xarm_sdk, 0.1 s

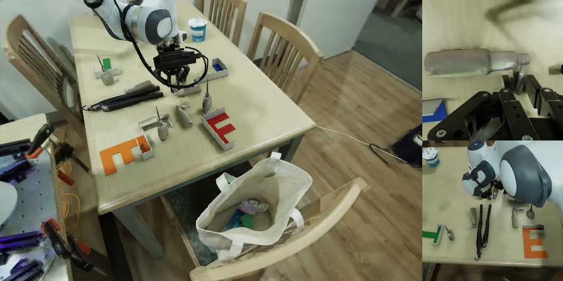R 586 270 21, -1 -6 -100, -98 21 0, 24. Camera 353 -426 584, 31 54 -78, 87 -50 0
arm.set_servo_cartesian([586.4, 270.1, 21.1, 179.9, -3.3, -102.3])
arm.set_gripper_position(229)

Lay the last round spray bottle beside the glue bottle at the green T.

arm.set_servo_cartesian([571.9, 277.5, 61.3, 179.9, -3.3, -101.8])
arm.set_gripper_position(232)
